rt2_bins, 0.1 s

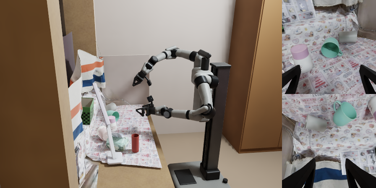R 557 -152 311, 58 -19 -79, 32 95 1, 44. L 537 48 178, 76 -65 -8, -65 -76 -5, 89. Base. Camera 788 1765 930, -14 -93 -34, -99 15 0

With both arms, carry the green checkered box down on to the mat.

0 128 128 128 128 128 128 128 128 128 128 128 128 128 0 132 128 129
